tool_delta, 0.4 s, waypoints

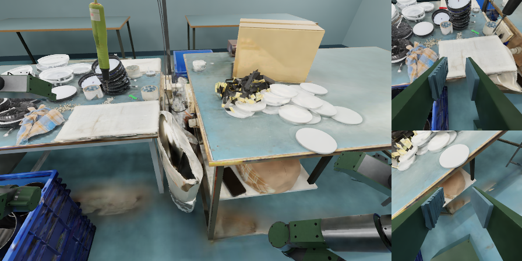R 416 409 319, 15 70 70, 86 26 -45, 41. L -476 300 529, 0 66 75, 100 0 -1, 27. Base. Head 0 40. Camera 522, 0 64 77, 100 0 0

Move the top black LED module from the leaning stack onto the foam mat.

R500500500499500499499 L500500500500500500499 B506519493 E500499
